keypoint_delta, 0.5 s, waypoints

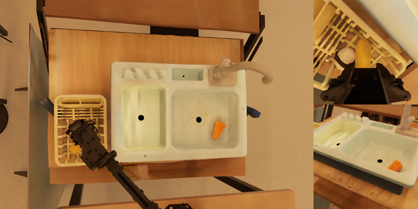R -27 745 -73, -1 98 -22, 68 -16 -71, 39. Camera 796, 22 97 4, 98 -22 0

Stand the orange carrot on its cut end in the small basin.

R579442484483492565502519567
